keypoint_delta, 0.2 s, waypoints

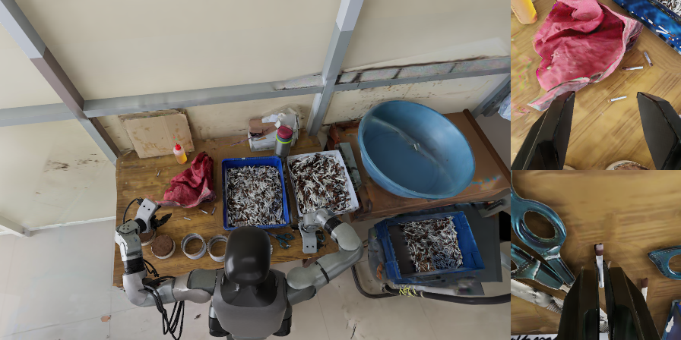R 214 1154 342, 0 100 -1, -100 0 -1, 3. L -305 1023 387, 48 58 66, 81 -1 -58, 47. Camera 1166, 2 88 48, 100 -2 0

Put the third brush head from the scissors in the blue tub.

R500500500496500500505500500 L500500500504500497496500503
